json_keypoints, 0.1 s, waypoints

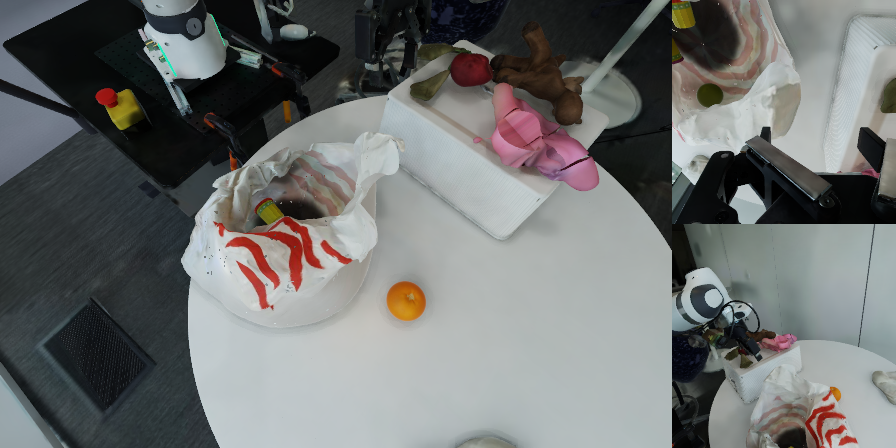R 500 89 268, 28 -17 -95, 8 98 -15, 83. Camera 723 -310 614, -30 34 -89, 75 66 0
{"arm": {"points": [466.7, 109.0, 381.4, 495.8, 37.7, 275.8, 504.2, 139.6, 260.0]}}

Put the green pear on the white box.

{"arm": {"points": [446.3, 65.7, 362.2, 483.3, -11.6, 263.6, 501.9, 88.5, 246.2]}}
